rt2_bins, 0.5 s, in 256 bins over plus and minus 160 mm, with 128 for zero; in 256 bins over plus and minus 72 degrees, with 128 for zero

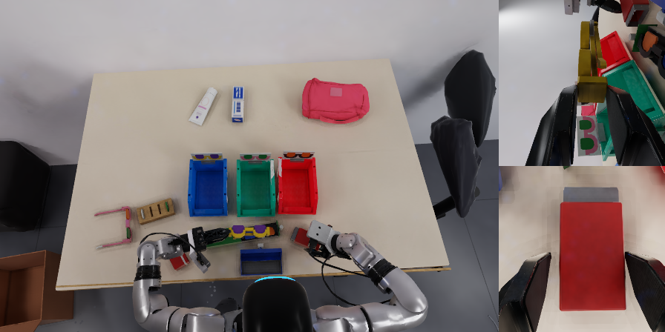R 235 -146 28, 23 56 -80, 92 -39 -1, 57. L 236 102 124, 26 -96 -7, -1 7 -100, 21. Camera 33 38 1035, 41 0 -91, 0 -100 0

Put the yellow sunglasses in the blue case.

0 129 162 199 120 129 141 144 128 128 128 128 128 128 255
